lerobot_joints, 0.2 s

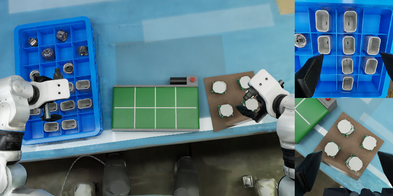R joints -40 -70 15 4 15 56 72, 313 -255 120, 35 37 -86, 71 -70 -1, 85. L joints -54 74 -37 19 -7 16 -89, 291 262 115, 3 -26 -97, -98 -19 2, 85. Camera 159 -10 859, 19 4 -98, 2 -100 -3
{"right_j1.pos": -40.4, "right_j2.pos": -70.0, "right_j3.pos": 14.6, "right_j4.pos": 4.4, "right_j5.pos": 14.7, "right_j6.pos": 56.1, "right_j7.pos": 71.9, "right_grip.pos": 100, "left_j1.pos": -53.7, "left_j2.pos": 73.9, "left_j3.pos": -37.1, "left_j4.pos": 19.1, "left_j5.pos": -6.6, "left_j6.pos": 16.3, "left_j7.pos": -89.2, "left_grip.pos": 100}

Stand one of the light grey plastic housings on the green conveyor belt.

{"right_j1.pos": -40.3, "right_j2.pos": -70.0, "right_j3.pos": 14.5, "right_j4.pos": 4.3, "right_j5.pos": 14.7, "right_j6.pos": 56.4, "right_j7.pos": 71.8, "right_grip.pos": 100, "left_j1.pos": -53.6, "left_j2.pos": 73.1, "left_j3.pos": -37.5, "left_j4.pos": 17.6, "left_j5.pos": -6.2, "left_j6.pos": 18.0, "left_j7.pos": -88.4, "left_grip.pos": 100}
